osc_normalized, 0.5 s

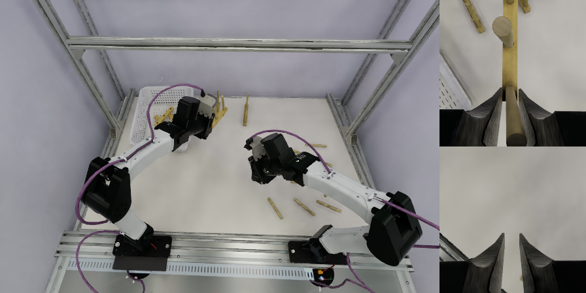R 229 -86 136, 38 49 -78, 68 -72 -12, 16. L 402 93 193, 71 -43 -56, -52 -86 0, 18. Camera -181 15 928, 56 3 -83, 4 -100 -1

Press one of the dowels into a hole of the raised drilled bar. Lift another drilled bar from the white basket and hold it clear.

[-0.233, -0.273, -0.253, -0.371, 0.388, -0.127, 0.64, 0.114, -0.019, -0.072, -0.005, -0.008, 0.320, 1.00]
